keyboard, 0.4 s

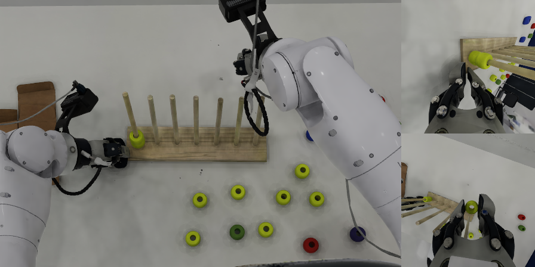R 87 841 454, -21 81 54, 93 0 38, 28. L -147 1034 344, 62 74 26, 77 -64 -1, 0. Camera 1052, 0 94 35, 100 0 0

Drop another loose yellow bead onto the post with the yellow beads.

R> a51 r31 s24 x11
